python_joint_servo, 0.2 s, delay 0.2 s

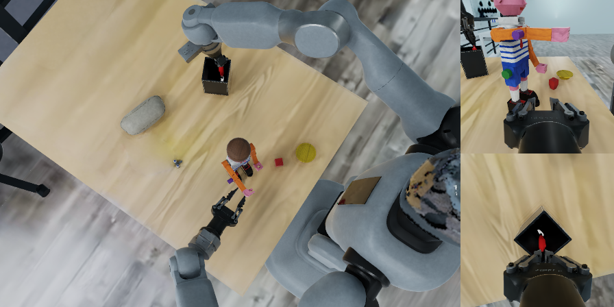R joints -141 -89 51 47 72 -34 -63, 623 -205 134, -6 -17 -98, 95 -32 0, 8. L joints 30 -20 48 -96 -46 -20 47, 330 104 84, 0 -93 -37, -100 0 0, 30. Camera 251 250 1356, 14 -18 -97, -82 -57 -1
right.servo_j([-2.463, -1.547, 0.894, 0.815, 1.254, -0.593, -1.105])
right.gripper.move(0.008)
left.servo_j([0.529, -0.343, 0.844, -1.673, -0.807, -0.357, 0.818])
left.gripper.move(0.030)

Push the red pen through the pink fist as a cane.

right.servo_j([-2.479, -1.550, 0.893, 0.807, 1.255, -0.596, -1.094])
right.gripper.move(0.006)
left.gripper.move(0.031)
